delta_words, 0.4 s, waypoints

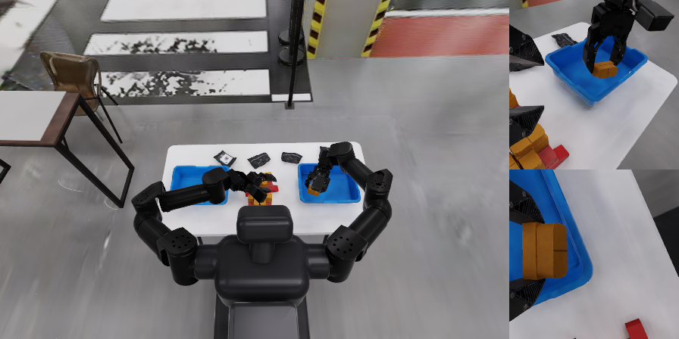R 284 1306 672, -6 100 -5, -92 -4 40, 62. L 53 1168 620, 64 72 28, -49 66 -58, 47. Camera 1437, -2 86 52, 100 2 0

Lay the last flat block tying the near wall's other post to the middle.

R left 121 up 51 near 12 tipnear 21 cw 14 tipleft 10 close 41 L right 0 tipaway 0 close 1
